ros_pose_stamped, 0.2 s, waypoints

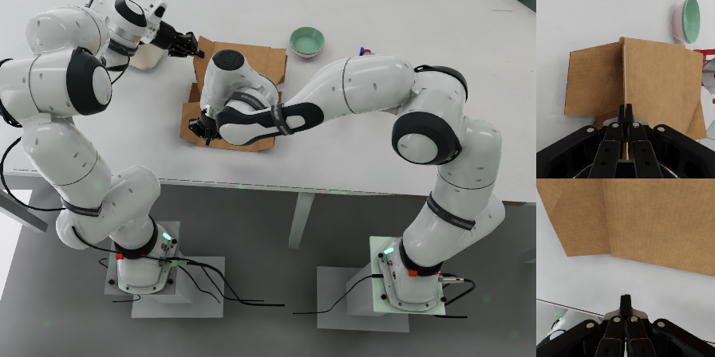R 262 220 88, -6 26 -96, 6 -96 -26, 0. L 564 280 104, 11 -72 -69, -8 -70 71, 4. Camera -313 19 1129, 41 2 -91, 6 -100 1
right_pose: {position: {x: 0.2618, y: 0.2203, z: 0.0881}, orientation: {x: -0.990, y: -0.036, z: 0.027, w: 0.131}}
right_gripper: {position: 0.0003}
left_pose: {position: {x: 0.5643, y: 0.2803, z: 0.1037}, orientation: {x: 0.919, y: -0.014, z: 0.067, w: 0.389}}
left_gripper: {position: 0.0035}

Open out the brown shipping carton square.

right_pose: {position: {x: 0.2699, y: 0.2181, z: 0.0770}, orientation: {x: -0.990, y: -0.047, z: 0.015, w: 0.130}}
right_gripper: {position: 0.0004}
left_pose: {position: {x: 0.5568, y: 0.2821, z: 0.1410}, orientation: {x: 0.925, y: -0.018, z: 0.114, w: 0.363}}
left_gripper: {position: 0.0002}
